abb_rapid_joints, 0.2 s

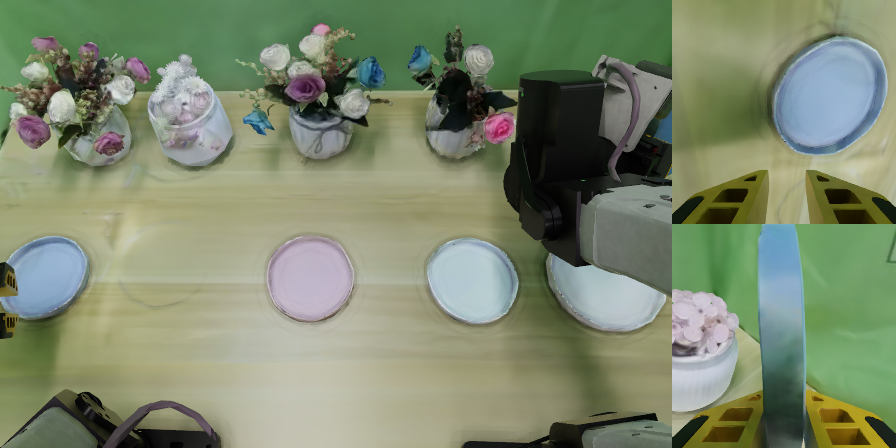R joints 10 81 34 10 66 13, 324 -327 159, 47 -85 -25, -76 -53 36, 15. L joints 52 64 40 -54 12 -47, 149 370 83, 28 4 -96, 95 14 28, 19. Camera -5 -4 575, 47 3 -88, 3 -100 -1
T_ROB_R: MoveAbsJ [9.5,81.2,34.0,9.7,66.3,12.7], vmax, fine, tool0;
T_ROB_R: g_MoveTo 14.5;
T_ROB_L: MoveAbsJ [52.2,64.1,39.9,-54.2,11.5,-47.2], vmax, fine, tool0;
T_ROB_L: g_MoveTo 19.2;

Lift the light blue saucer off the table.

T_ROB_R: MoveAbsJ [4.4,88.9,31.2,21.8,60.9,2.5], vmax, fine, tool0;
T_ROB_R: g_MoveTo 0.0;
T_ROB_L: MoveAbsJ [52.9,64.8,38.8,-53.8,10.9,-47.5], vmax, fine, tool0;
T_ROB_L: g_MoveTo 19.8;
